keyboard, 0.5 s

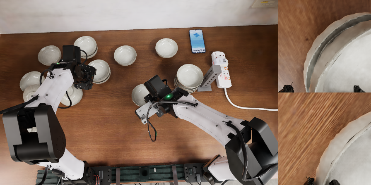R 48 731 225, -23 94 25, -60 -34 73, 10. L -229 714 344, 11 93 34, 27 -36 90, 47. Camera 793, -1 93 36, 100 1 0

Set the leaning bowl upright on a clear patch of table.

R> f1 x10 L> x1
